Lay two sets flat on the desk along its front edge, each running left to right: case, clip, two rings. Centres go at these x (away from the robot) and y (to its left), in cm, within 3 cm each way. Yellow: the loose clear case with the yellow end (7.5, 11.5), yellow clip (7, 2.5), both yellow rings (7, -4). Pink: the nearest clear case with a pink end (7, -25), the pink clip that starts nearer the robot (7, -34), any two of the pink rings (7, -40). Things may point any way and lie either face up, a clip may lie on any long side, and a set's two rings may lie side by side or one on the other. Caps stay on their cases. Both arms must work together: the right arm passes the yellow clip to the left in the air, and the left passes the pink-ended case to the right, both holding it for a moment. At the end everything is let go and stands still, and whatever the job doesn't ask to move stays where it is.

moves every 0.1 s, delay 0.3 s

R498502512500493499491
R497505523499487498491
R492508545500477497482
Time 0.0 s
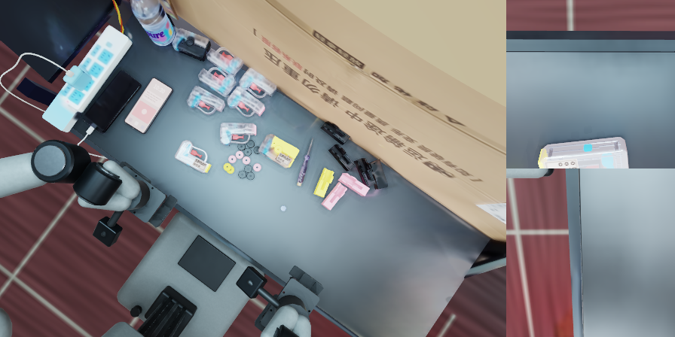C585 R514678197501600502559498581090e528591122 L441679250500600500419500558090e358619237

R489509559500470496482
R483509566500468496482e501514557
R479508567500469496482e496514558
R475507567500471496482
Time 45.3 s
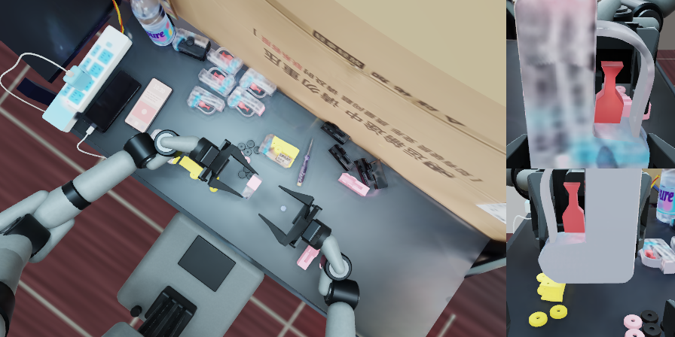C585 R505678247419500558558499581073e524631148 L496676254581502442442500419055e385654228

L500498500
hold
hold
hold
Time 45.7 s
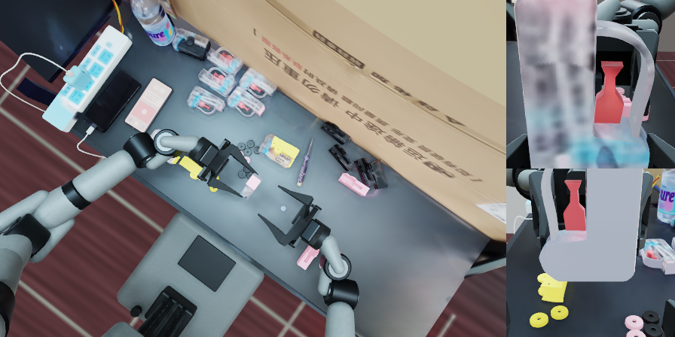C585 R505678247419500558558500581073e524631148 L496676254581501441441500419055e385654228

R493502506
R486504513
R480503516
R480502515
R486502509
R491500507
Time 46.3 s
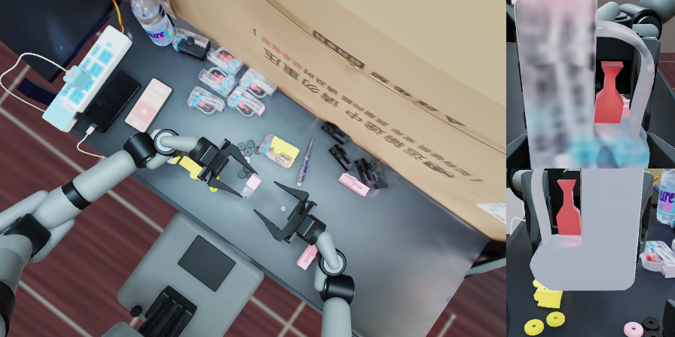C585 R501678250419500558558500581073e523632149 L496675254581500441441500419055e386654228

R496500503
R498500501
hold
hold
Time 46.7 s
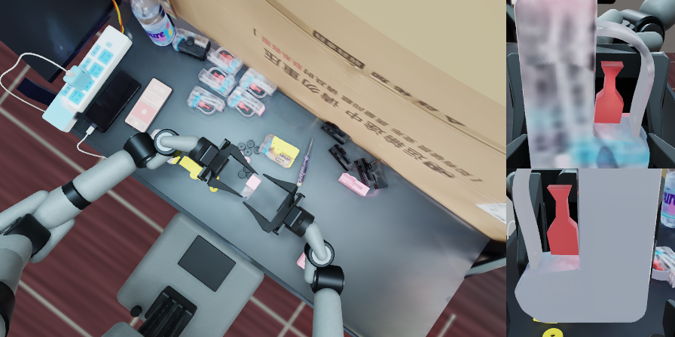C585 R496679253419500558558500581073e522634152 L496675254581500441441500419055e386654228

hold
R500500500500500499494
R500501500500500499494
R500501500500500500489
R501500500500500500489
R500499500500500500489
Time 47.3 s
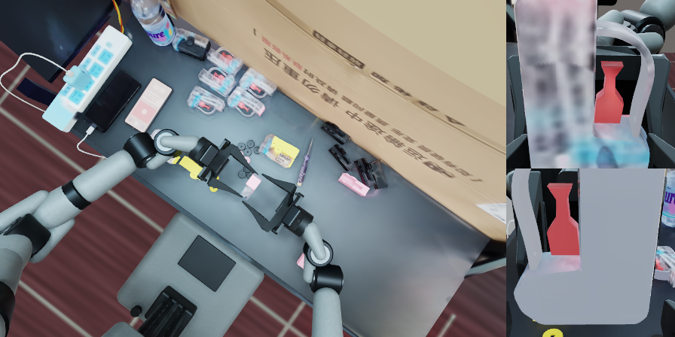C585 R496679254419500558558500581071e522634152 L496675254581500441441500419055e386654228

R500499500500500500489
R500500500500500500489
R500500500500500500489
R501500500500500500494
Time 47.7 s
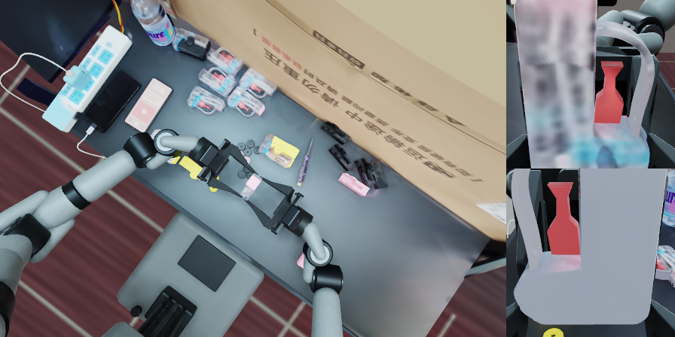C585 R496679254419500558558500581056e522634152 L496675254581500441441500419055e386654228

R501500500500500500494
R500500500499500500494
R500500500500500500505
R500499500500500500490 L492500506500500500535
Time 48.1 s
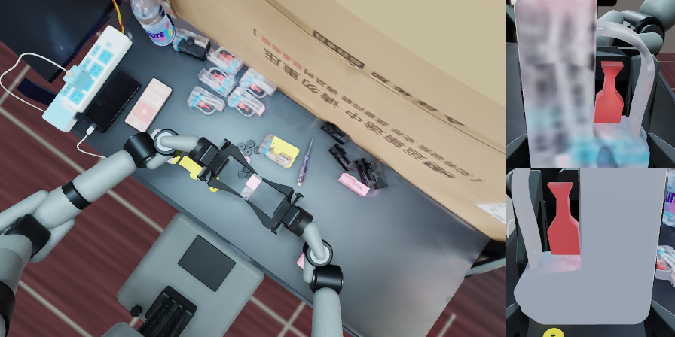C585 R496679254419500558558500581055e522634152 L496675254581500441441500419055e386654228

L484500511500500500535
R510500492498500497490 L468501514505500506525
R520502483496500495490 L455505513510500513507
R528506474488501483490 L449505505515500521500
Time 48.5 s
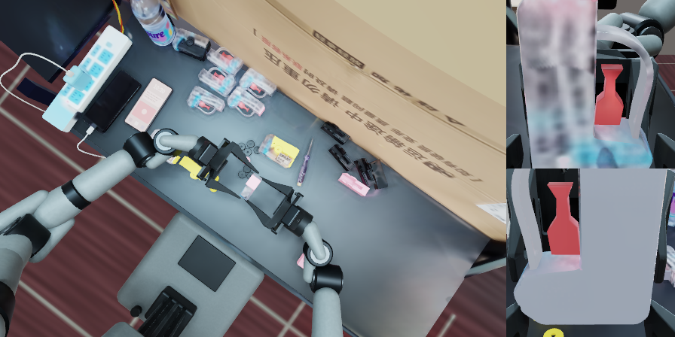C585 R496679254419500558558500581055e522633151 L495674255581499441441500419073e384653229

R528509470481500473490 L449505498518499526500
R528503473479500468490 L448506492519500528500
R529500477480501467490 L447508494519499528500
R524501476479500467490 L446509493520499529500
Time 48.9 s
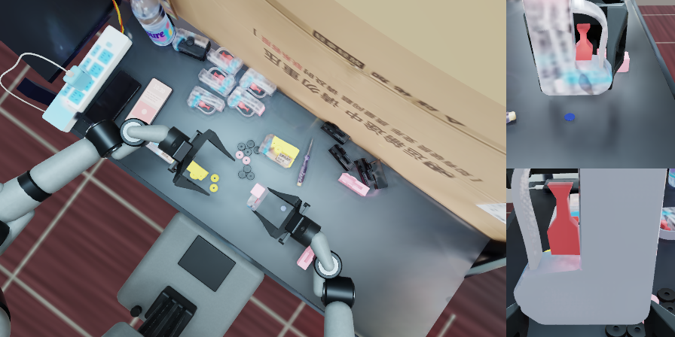C585 R501683246419520556557503582055e526624147 L478674258578523443441501420089e369641232

R522503477479500468490 L447507493520499529500
R522501479480499468490 L450506494518500527500
R521501479479499468490 L453504497517500524500
R518502480480499470490 L464502498513499518500
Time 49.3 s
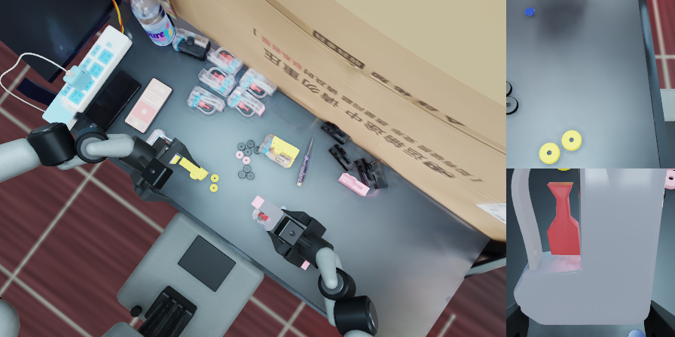C585 R510688234441570540559503581055e529601142 L459675255562564456441501419089e355611235

R514503483482498471490 L473501499509500514500
R511514487485498477490 L486501501505500507500
R507524491489498483490 L494501501502500503500
R503529497494499491490 L497502502
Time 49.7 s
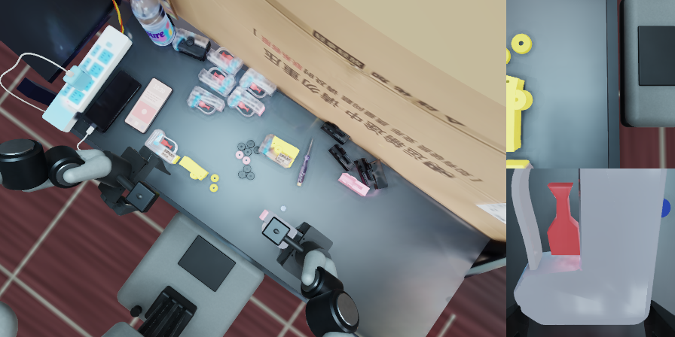C585 R519691222479597512560503580055e527589146 L444675252541586470441500419089e356584234

R499531498498500497490 L498502501
R499524500 L498502501
R499516500 L497502501
R500507501 L498501501
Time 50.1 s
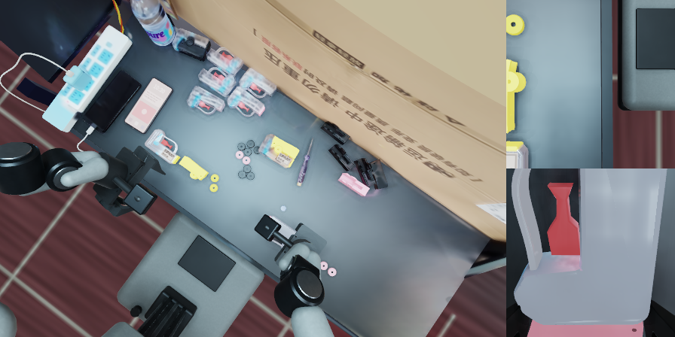C585 R522700219500600499559501581055e525591155 L442675252537588472441500419089e356581233

R500502502
R501500502
R501500502
R501500502
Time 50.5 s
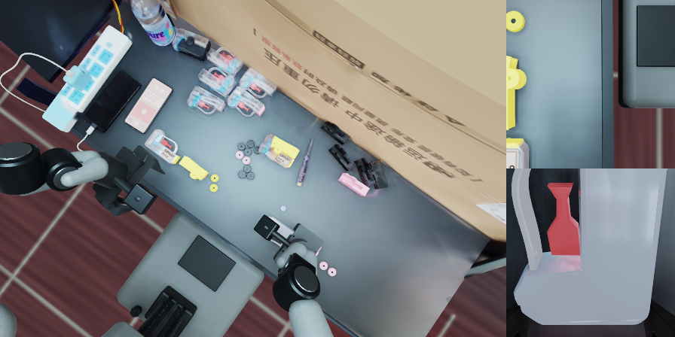C585 R522705218500600498559502581055e525595156 L441675253537589473441500419089e356581233

R501500502
hold
hold
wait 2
R500493500500499501535
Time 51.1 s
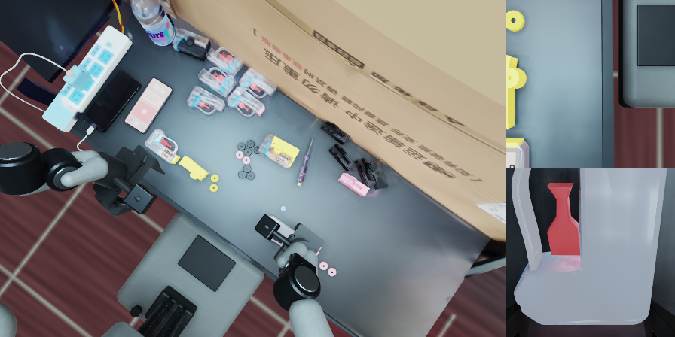C585 R522705219500600499559501581055e525595156 L441675253537589473441500419089e356581233

R500486500500500500535
R493473490500500500524
R489463480500500500505
R482464463
R478468452
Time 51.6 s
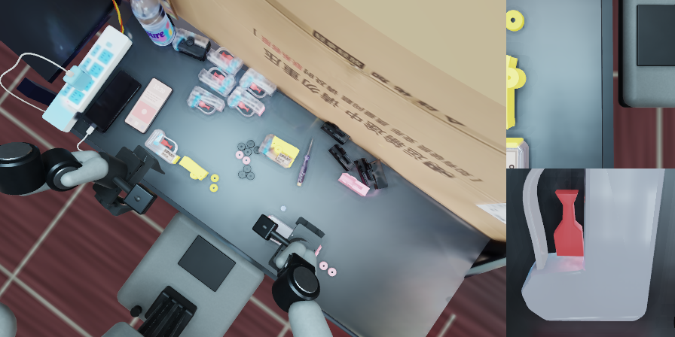C585 R520702219499600500558501582086e525593155 L441676253537589473441500419089e356581233

R481477458
R489483473
R499490487
R498496494
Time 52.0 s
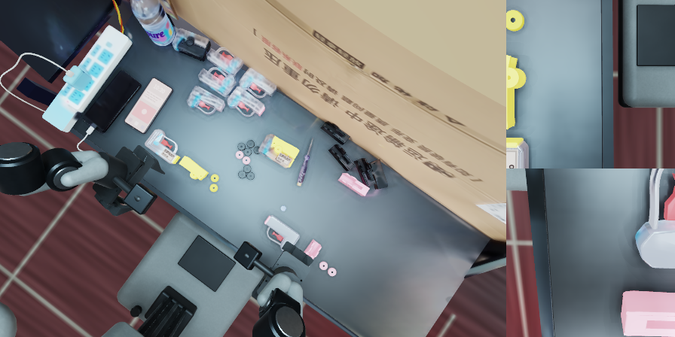C585 R510690205498600499557502582088e525583144 L441676253537589473441500419089e356581233

R501500497
R501500497
R501500497
R501500497
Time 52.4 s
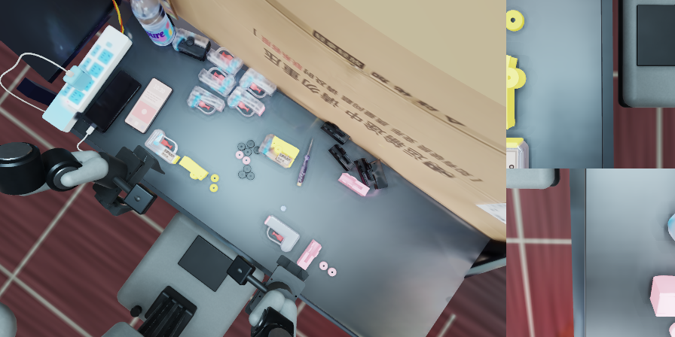C585 R508686201499600500557501582088e524579139 L441676253537589473441500419089e356581233

R501500497
R501499498
hold
hold
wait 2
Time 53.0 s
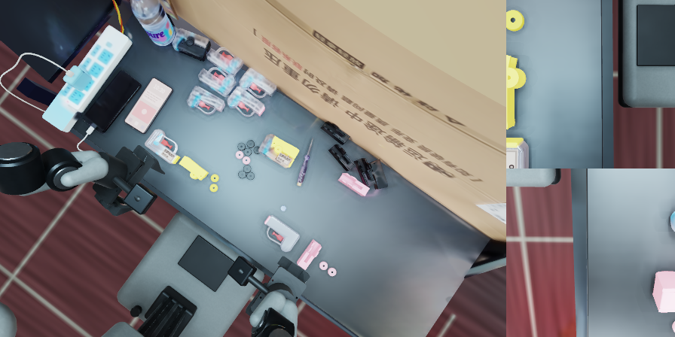C585 R509686200499600500558501581088e524579139 L441676253537589473441500419089e356581233

hold
hold
hold
hold
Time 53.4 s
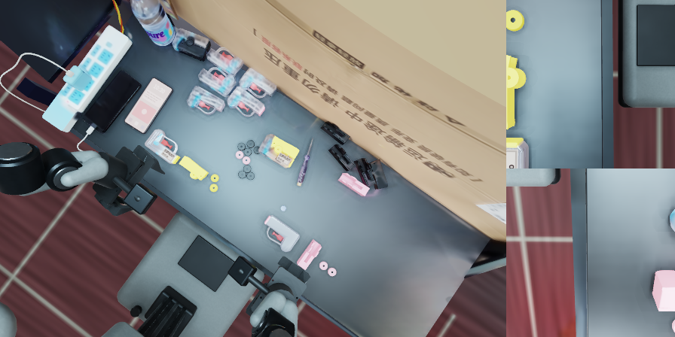C585 R509686200499600500558501581088e524579139 L441676253537589473441500419089e356581233

hold
hold
hold
hold
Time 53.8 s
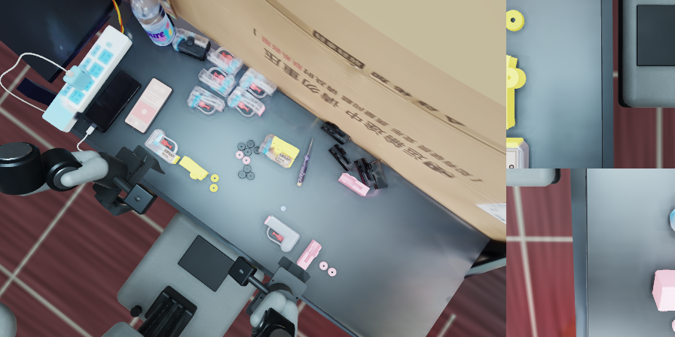C585 R509686200499600500558501581088e524579139 L441676253537589473441500419089e356581233

hold
hold
hold
hold
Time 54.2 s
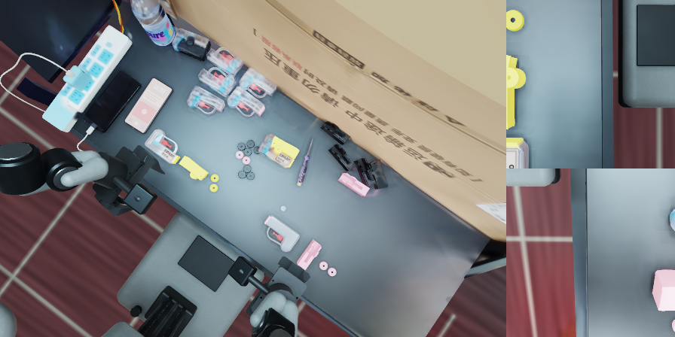C585 R509686200499600500558501581088e524579139 L441676253537589473441500419089e356581233

done
